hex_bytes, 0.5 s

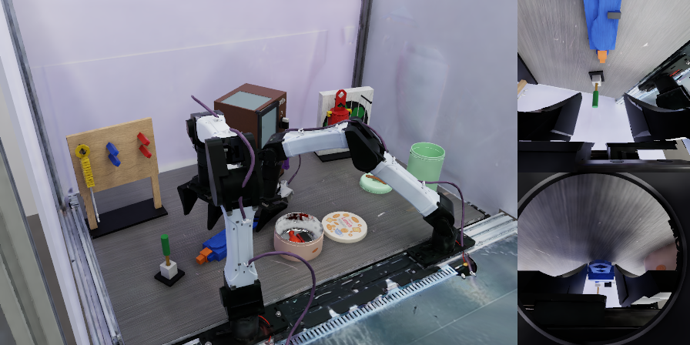R -20 835 1074, -21 95 -22, 75 1 -66, 58. L -147 700 929, -3 100 -3, 75 0 -66, 83. Camera 853, 0 52 85, 100 0 0

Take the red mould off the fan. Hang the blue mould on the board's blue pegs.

7BF8765AB7D38AA7F255E8008008008008008000B7
